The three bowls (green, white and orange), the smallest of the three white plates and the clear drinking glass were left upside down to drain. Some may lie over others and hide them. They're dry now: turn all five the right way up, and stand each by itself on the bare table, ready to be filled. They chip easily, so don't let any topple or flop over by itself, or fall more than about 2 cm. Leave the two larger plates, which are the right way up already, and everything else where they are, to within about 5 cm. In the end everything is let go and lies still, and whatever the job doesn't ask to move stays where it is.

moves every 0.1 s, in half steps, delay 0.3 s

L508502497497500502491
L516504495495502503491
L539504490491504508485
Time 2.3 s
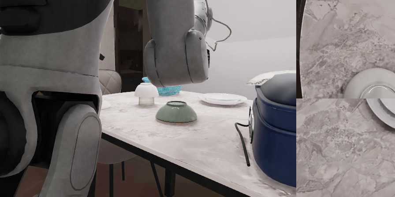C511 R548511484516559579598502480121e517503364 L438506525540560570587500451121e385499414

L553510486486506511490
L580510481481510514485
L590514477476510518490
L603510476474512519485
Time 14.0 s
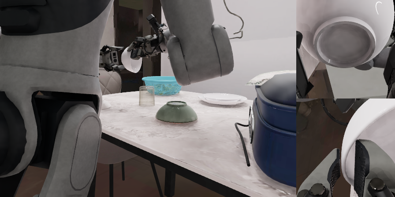C511 R482496474416516552550563560012e528501364 L478502484594500465494402484070e362478457

R572522502490502480490 L465502512
R605530506488504470490 L479502508
R624536506485504465490e593458510 L490502504
R636536507484506463490e603446511 L503502493504504502500
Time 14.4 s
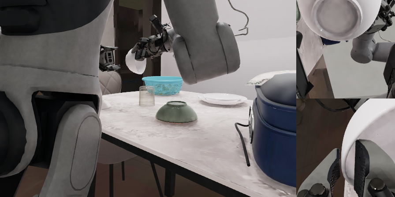C511 R488498474418523552554561558012e533500364 L471502486594500465494402484070e360476457

R641540507482504459490 L513506490508504505500
R641540504482504459490 L531512478518510510500
R641536507483506461490e577436518 L547518466526514515500
R641536507483506461490e574430517 L566522454534520521506
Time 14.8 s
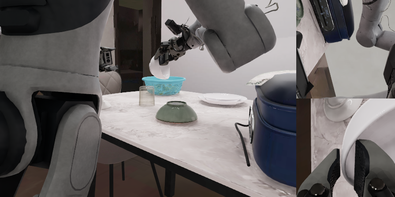C511 R512506474428547550569552550012e549492366 L470503487593502465495402482070e359475458

R645538502482504459490 L578528447542524526506
R643536503482504459490 L584526443547526527506e560510529
R641534507483506461490e540450534 L587526439547526527500e572512528
R639532508484506463490e537450536 L589524438545526526500
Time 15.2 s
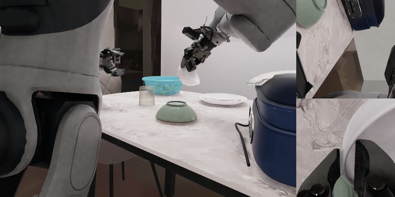C511 R540514475445571544582537542012e562481370 L480510480587524457507408462073e364476461

R645534502481504462490 L587528439546528528500
R641532504481506462490 L587528439548528529500
R635530508484506463490 L587528436548528529500
R627532508483504466490e511468552 L586530437546528528506
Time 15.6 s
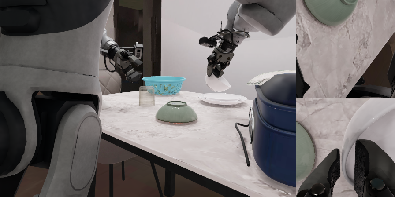C511 R568523475469588535591518537012e569473377 L497518469570557457516429432077e380477468

R625534504483506466490e509466556 L585532440547528530506e650478499
R613538500482506464490 L575536446546526528500e648472484
R591544502484504467490 L570538449542524526500
R554552507486502473490 L546546469537520526500
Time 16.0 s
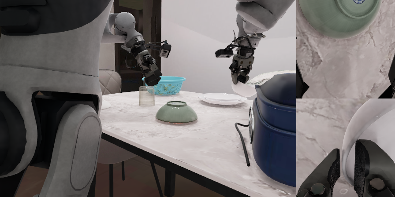C511 R595531476494597524594497533012e570469388 L514526457548583471514460409080e405473472

R533552503488504477490 L533544477533518522500
R514546503491502482490 L515540490524512516500
R504538500492502486490 L507534496517510513500
R500520500496502493490 L499520503510506508500
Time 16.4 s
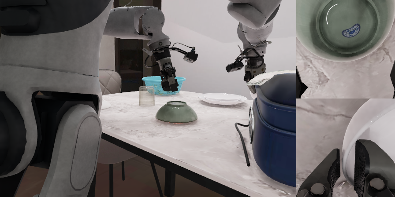C511 R612540476518598513593479531012e568467397 L526534449528596491503489401082e430468467

R498506501 L500504500e507490503
hold
R503498498 L500498504
R503498498
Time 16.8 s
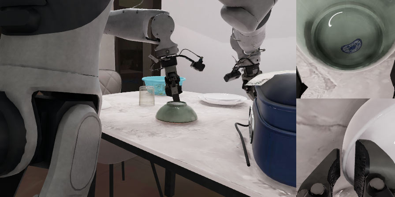C511 R613547476525596509591473532012e566469400 L527540448520598499498499400082e438465463

R503500498
R503500498
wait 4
R502504499
R502508499
R498510501
R497510502
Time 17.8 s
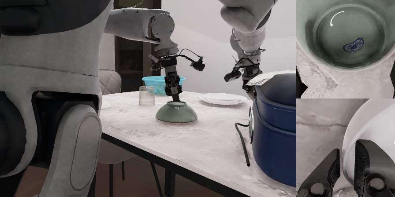C511 R613547476525596509591473531012e566469400 L527540448520598499498500400082e438464463

R497512502
R498512501
R497512502
R496514500
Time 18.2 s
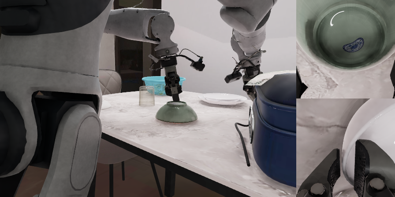C511 R614548476526596509591473531012e565469401 L527540448520598499498500400082e438464463

R500500500
R500500500500500500490
hold
hold
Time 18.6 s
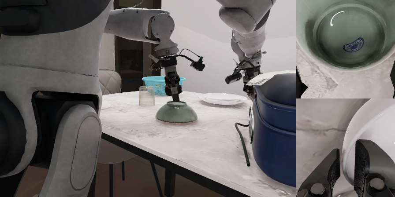C511 R614549476526596509591472531012e565470401 L527540448520598499498500400082e438464463

R498500501500500500522
R498500501500500500522
R498500501500498500517
hold
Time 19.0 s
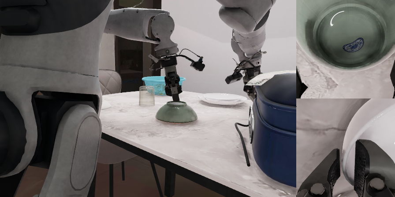C511 R615549476526596509591472530014e565469401 L527540448520598499498500400082e438464463

hold
hold
L503506498
L507510496499498498500
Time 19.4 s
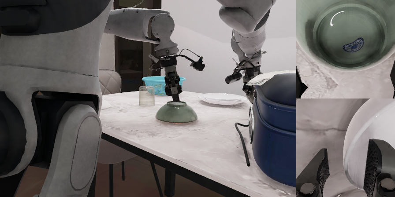C511 R614549476526596509591472531033e565469401 L527540448520598499498500400082e438464463

L507510493
L503512493
L501514494
L500516496
L500514496
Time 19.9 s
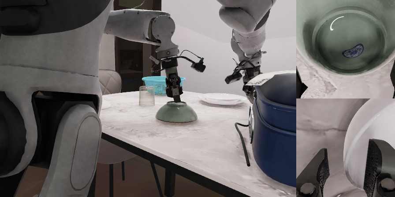C511 R614549476526596509591472531033e565469401 L528541448521598499499500400082e439465462

L501514497
L501512497
L500512496
L500512496
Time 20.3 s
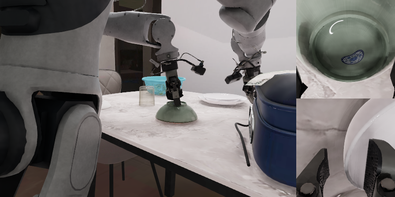C511 R614549476526596509591472531033e565469401 L528544448521598499499500400082e439466461

L500512496e504496500
L500512496
L500500500
L500500500
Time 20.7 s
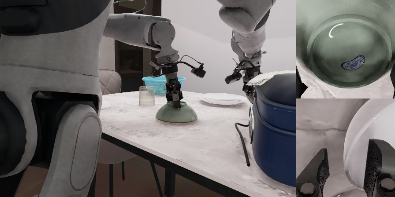C511 R614549476526596509591472531033e565469401 L528546448521598499499499400082e439466461

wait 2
L497496499
L494490499
L497492499500500500462
L500496500500500500462
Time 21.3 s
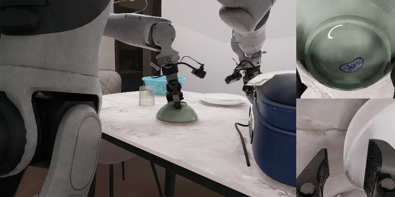C511 R614549476526596509591472531033e565469401 L528546447521598499499499400083e440466461

L500498500500500500474
L500498500500500500478
L500496500500500500478
L500498500500500500478
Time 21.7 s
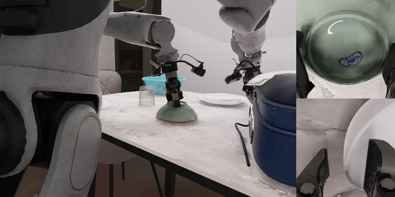C511 R614549476526596509591472531033e565469401 L528545447521598499499499400067e439465462

hold
hold
hold
hold
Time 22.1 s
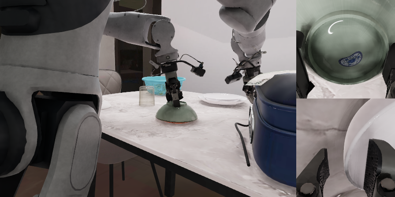C511 R614549476526596509591472531033e565469401 L528545447521598499499500400067e439465462

R497494499 L500492500
R496486498 L500484500
R486468497503500501500 L500466500
R478454495504500502500 L500454500499500498490
R454444491510498508500 L498438504493496493490
R436442488516494511500 L492428510485492488490
R413448481524490516500 L478430521478486480490
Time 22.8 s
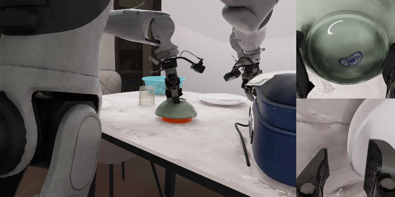C511 R612544476526596510591473531033e567469397 L527540447521598499499499400067e438464464

R395456476530488521500 L468436527471480476490
R383462471531486523500 L454450536462476469490
R379466469532486525500 L447458540459472464490
R377468468532486525505 L439468545457472465490
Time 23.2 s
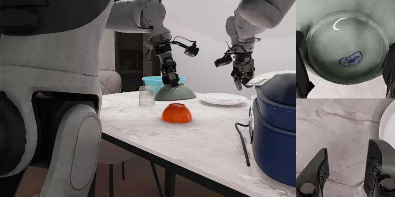C511 R596533475514596525592478532033e571468382 L524527450531594489506487401067e427464471

R377470466531486523505 L438472544457472465490
R373470466532484525500 L435476547457470465490
R374472463532484525500 L434476546456472466490
R375474462529486524500 L435476547456472466490
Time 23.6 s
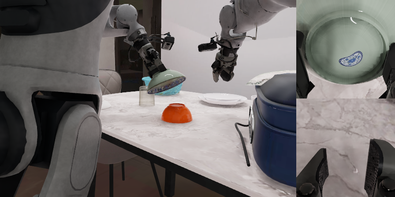C511 R570525471492586550592487536036e575459362 L514518458557578472517456412067e400472474

R374476463529484524500 L436476549457470465490
R370476465529484524500 L435478547457470465490
R370476465529484524500 L435478547456472466490
R368472469531484528500 L435480550457472468490
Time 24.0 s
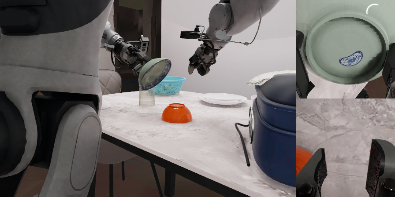C511 R543516467471566569590493544038e577443353 L502512468580549465517427434067e377478466

R368470474532486529500 L435480550458470467490e458518439
R372470480532488529500 L444484542464474473490e471518445
R376470486532488529500 L453486534469480477490
R396474496530490529500 L467488523478486483490
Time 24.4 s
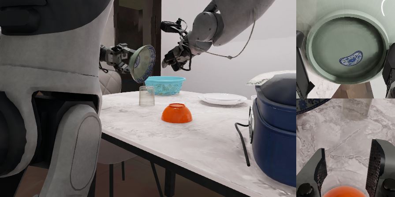C511 R516509462453541578585497553038e576443352 L489505478595517472506407463067e363480456

R414480506526490526500 L477494516485490488490
R443488519521494518500 L490496506493496493490
R464492525516496514500
R484496517510498508500 L501496497
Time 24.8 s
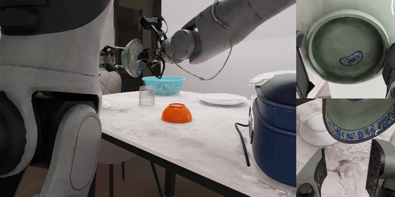C511 R493504459439512579579499561038e570461349 L481502484599498484495402482067e359482448

R498498508 L501496497
R502500503 L501496497
hold
hold
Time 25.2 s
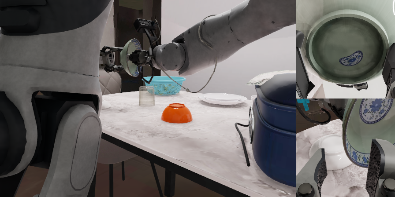C511 R486502461436500577577500564038e564472350 L480502485599496485494402484067e359482447

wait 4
R495500508
R490500514
R479498527499500498490
R473498536499500498490
R473494533500500500494
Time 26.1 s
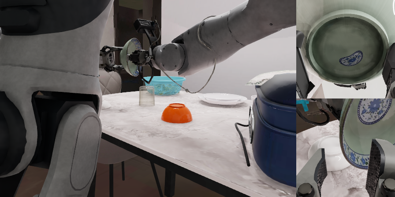C511 R486502463437500577577500563038e563473350 L480502485599496485493402484067e359482447

R479496527
R488498515501500502471
R496500505501500502471
R501502502500500500484
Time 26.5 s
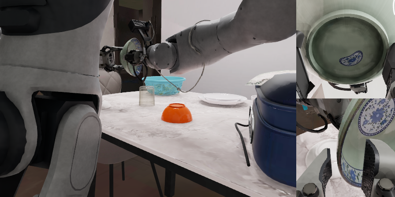C511 R481502469437501577577500563028e560479353 L480502485599496485493402484067e359482447

R504502502499500498490
R503502501499500498490
R503502501500502500490
hold
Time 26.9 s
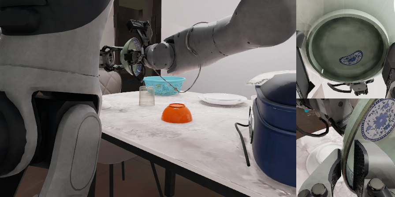C511 R480502470436500577577500564011e559481355 L480502485599496485493402484067e359482447

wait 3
L500500500500500500521
L500500500500500500521
L500502500500500500517
R496492498 L499504503
R497492499 L499504503
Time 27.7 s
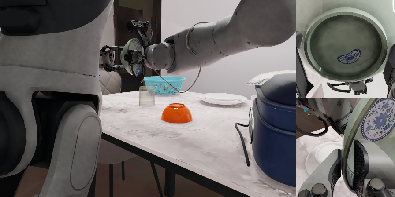C511 R480503470437501578578500563011e559481355 L480502485599495485493402484076e359482447

R497494499
hold
L492502503
L483502503
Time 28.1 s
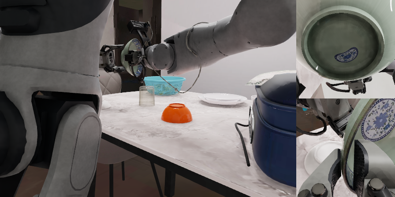C511 R480503470437501578578500563011e559481354 L480502485599495485493402484086e359482447

R511504498497500495490 L475504509503500505500
R521508496496500490490 L471508511505500511500
R547520492492500476490 L479514515511502521500
R568530488489500467490 L490520518516504530500
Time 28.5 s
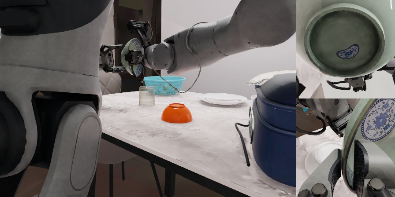C511 R480502470437501577577500563011e560480354 L478502485599496484493402484086e358481447

R598538484484502456490 L514520527523506537506
R618546481481502446490 L534522528526508545506
R630548478480502442490 L547518530530510548505
R634548478479500440490 L552518527531510549500
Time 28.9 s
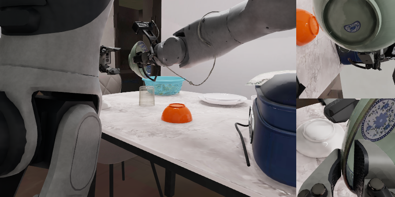C511 R491507468438517577576490564011e566471353 L475507488597516483511404475087e355477451

R637548478481500439490 L552518527532510551500
R637546481481502439490 L554516526531510549500
R637546478479502440490 L555518527531510549505e600484563
R638544480481502439490 L553522528530510552505e612476560
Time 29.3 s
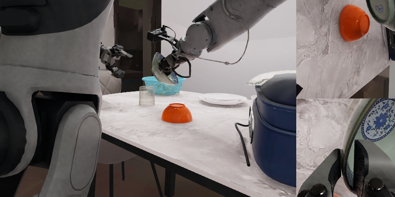C511 R516517463452551572569470566011e575452352 L483514494583554485543421456092e364474462

R633546483482504441490 L554520526529510550500
R624546484482504445490 L550522528529510550500
R599550488484502451490 L541532524526510545500
R577556492485502457490 L533538519524508542500
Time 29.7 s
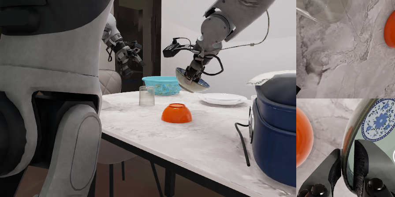C511 R542528458481576562552454572011e577442353 L492520499555584495565454439096e384470475

R543560497490504469490 L517540513518504533500
R523558500492504476490e476582503 L511534507516504525500
R507550500493502485490e476566503 L501528506511502517500
R503542501497504492490 L501518502506502510500
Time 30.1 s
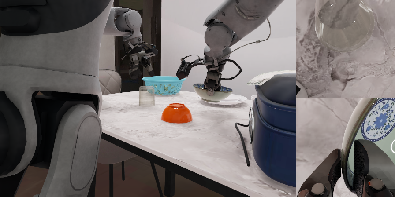C511 R561538455509584553535447578011e576450353 L499528503526596508570487430096e406462480

R502526499 L498508504
R504514500
R509506499501502497524
R507504500499502498524 Le501488506
